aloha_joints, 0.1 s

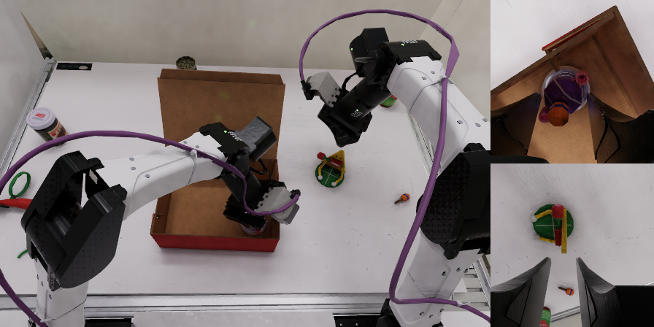R joints 7 115 107 -71 -13 -53, 407 -247 134, 16 24 -96, 87 -49 2, 30. L joints -47 120 92 -53 35 74, 245 -49 52, -32 -49 -81, -84 55 0, 56. Camera -1 5 702, 51 -4 -86, -2 -100 4
[-0.814, 2.087, 1.609, -0.921, 0.611, 1.296, 0.63, 0.116, 2.008, 1.876, -1.241, -0.229, -0.920, 0.34]

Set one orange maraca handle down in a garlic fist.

[-0.816, 2.051, 1.752, -1.092, 0.605, 1.295, 0.63, 0.116, 2.008, 1.876, -1.241, -0.229, -0.920, 0.34]
